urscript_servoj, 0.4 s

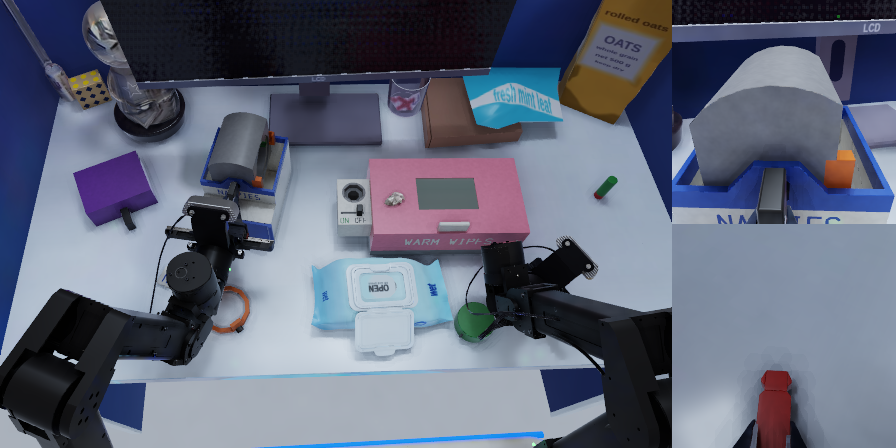R joints 8 94 35 -1 50 57, 312 -401 15, 37 -73 -58, -89 -45 -1, 16. L joints -22 109 35 73 -12 0, 444 149 115, 98 -20 -4, -20 -98 0, 11. Camera 7 20 851, 46 -5 -89, -6 -100 2
servoj([0.1388, 1.6475, 0.6027, -0.0234, 0.8718, 1.0035]) # right
rq_move(209) # right
servoj([-0.3779, 1.8993, 0.6039, 1.2734, -0.2103, 0.0005]) # left
rq_move(223) # left

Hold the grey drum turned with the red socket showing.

servoj([0.1528, 1.5425, 0.6273, -0.1592, 0.8488, 0.9986]) # right
rq_move(255) # right
servoj([-0.3700, 1.8966, 0.6023, 1.2705, -0.1897, -0.1352]) # left
rq_move(255) # left
